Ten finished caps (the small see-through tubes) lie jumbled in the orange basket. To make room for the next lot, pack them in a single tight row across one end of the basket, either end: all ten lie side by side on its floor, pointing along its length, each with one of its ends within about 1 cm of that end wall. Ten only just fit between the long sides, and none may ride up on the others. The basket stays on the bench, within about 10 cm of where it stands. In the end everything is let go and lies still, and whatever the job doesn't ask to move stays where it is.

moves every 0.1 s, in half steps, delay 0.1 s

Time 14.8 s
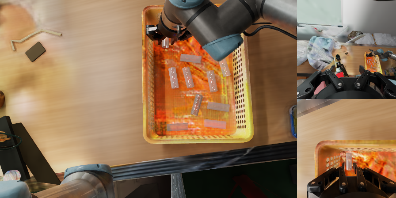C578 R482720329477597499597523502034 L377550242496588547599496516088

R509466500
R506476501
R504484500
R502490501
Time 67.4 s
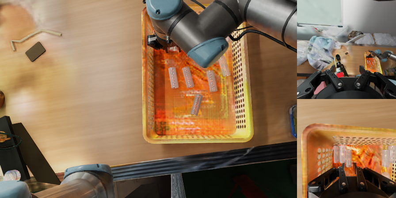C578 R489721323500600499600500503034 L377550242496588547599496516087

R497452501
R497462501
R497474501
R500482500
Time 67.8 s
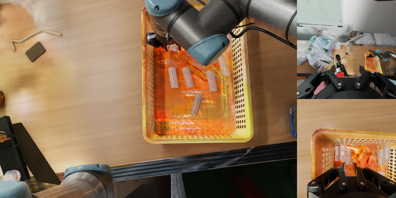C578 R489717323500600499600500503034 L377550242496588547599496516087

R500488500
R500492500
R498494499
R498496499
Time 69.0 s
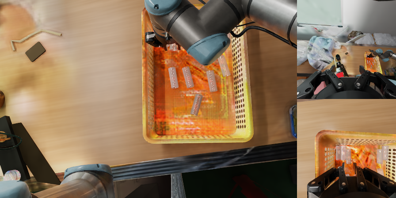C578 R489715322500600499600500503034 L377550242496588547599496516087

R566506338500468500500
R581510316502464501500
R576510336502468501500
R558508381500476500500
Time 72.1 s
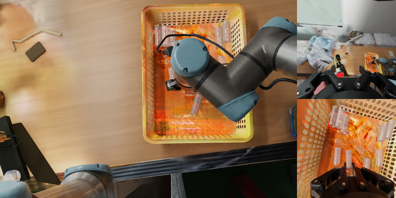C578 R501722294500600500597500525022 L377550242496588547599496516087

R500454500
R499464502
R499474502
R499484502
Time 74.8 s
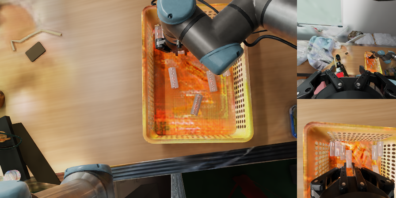C578 R495716318500600500600500503022 L377550242496588547599496516087

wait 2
R501508498
R501518498
R501528498
R501538498
R501536498
R500534500
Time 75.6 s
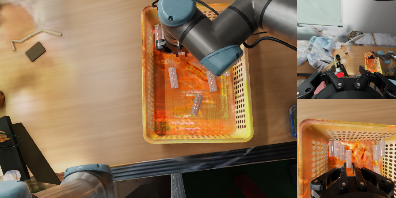C578 R495718318500600500600500503022 L377550242496588547599496516087

R501528503
R498520512
R497514521
R496508528
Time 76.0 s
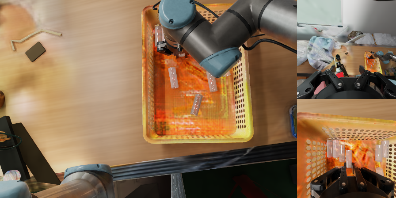C578 R495722318500600500600500503022 L377550242496588547599496516087

R494502531
R494502527
R495502522500500500514
R498502517500500500513
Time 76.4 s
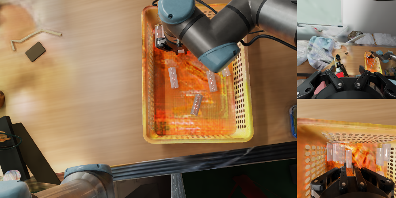C578 R494723322500600500600500503022 L377550242496588547599496516087

R499502511500500500513
R499502506500500500513
R501496503500500500513
R500488500
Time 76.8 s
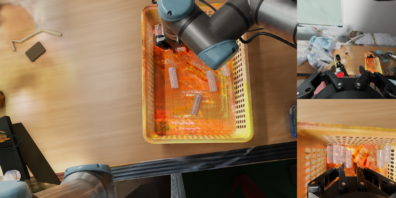C578 R494723323500600500600500503035 L377550242496588547599496516087

R500476500
R500464500
R500454500
R499452502
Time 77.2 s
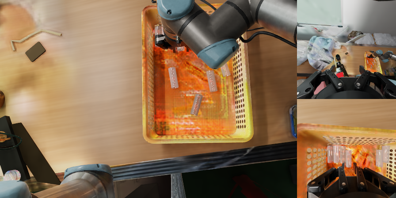C578 R494721323500600500600500503035 L377550242496588547599496516087

R499462502
R499472502
R499482502
R500488500
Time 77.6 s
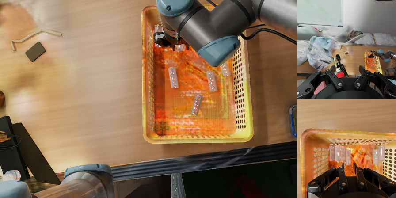C578 R494717323500600500600500503035 L377550242496588547599496516087

R500492500
R500496500
hold
hold
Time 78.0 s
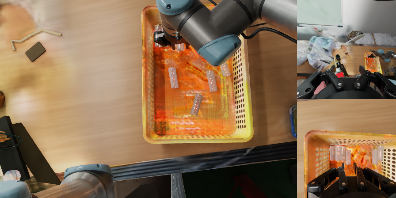C578 R494715323500600500600500503035 L377550242496588547599496516087

hold
R500504500
R500504500
R500504500
R500504500
R500504500
R501504498
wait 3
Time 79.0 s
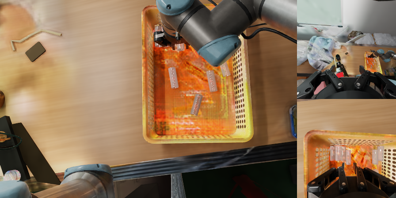C578 R494716323500600500600500503035 L377550242496588547599496516087

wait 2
R490500465499496502500
R477500385500484509500
R468500305499474515500
R468498284499470518500
R478498324499476513500
R488498381500484509500
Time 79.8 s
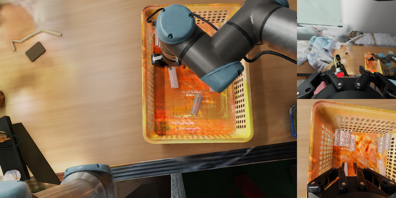C578 R491717305495600499599505511035 L377550242496588547599496516087

R494496435499490506500
R497496469500494504500
R499496486
R498496495
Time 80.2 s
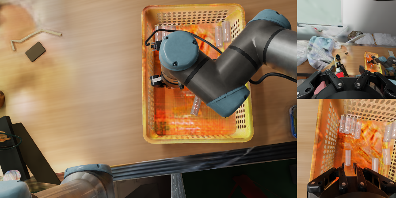C578 R490717294492600498598508517035 L377550242496588547599496516087

hold
R498498504
R500498504
R500500504
R500500504
R500500504
R501502503
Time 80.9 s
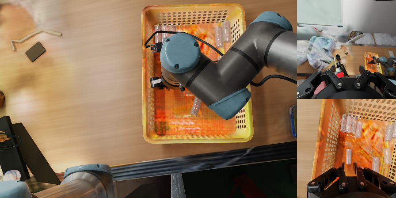C578 R490716293491600499598509518035 L377550242496588547599496516087

R501502503
R502504501
hold
hold
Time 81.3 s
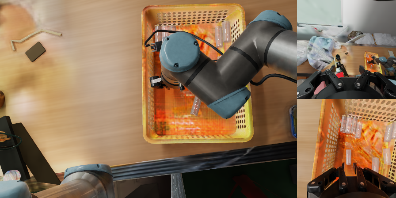C578 R490716294492600499598508518035 L377550242496588547599496516087

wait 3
R498508499500502500500
R498518499
R496526498
R496532498
R496534498
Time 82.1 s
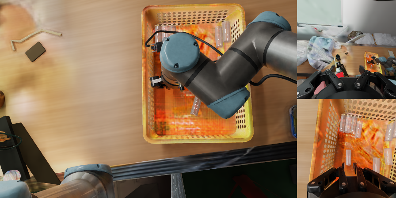C578 R490718294492600499598508517035 L377550242496588547599496516087

R496526498
R498522499
R498520499
R498516499500502500465
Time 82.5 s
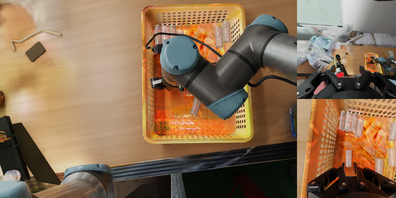C578 R490721294492600499598508516035 L377550242496588547599496516087

R498512499500502500465
R498508499500502500465
R498504499
R498502499500500500473
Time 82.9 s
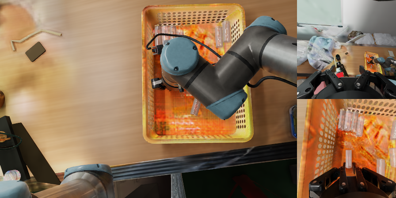C578 R490723294492600499598508516025 L377550242496588547599496516087

R498502499500500500479
R501490498500500500479
R501478498500500500479
R503466499
R503454499
R502450501
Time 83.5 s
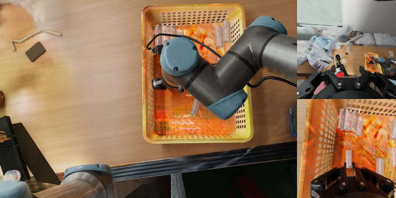C578 R490722293492600499598508515022 L377550242496588547599496516087

R501460503
R501472503
R501480503
R499488502
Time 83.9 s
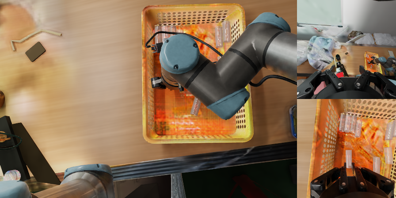C578 R490718293492600499598508515022 L377550242496588547599496516087

R499490502
R499492502
R499492502
R499494502
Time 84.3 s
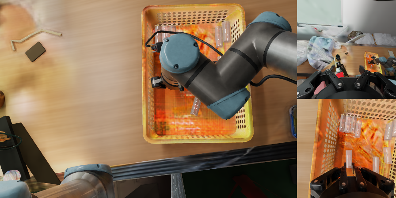C578 R490717293492600499598508515022 L377550242496588547599496516087

hold
hold
hold
hold
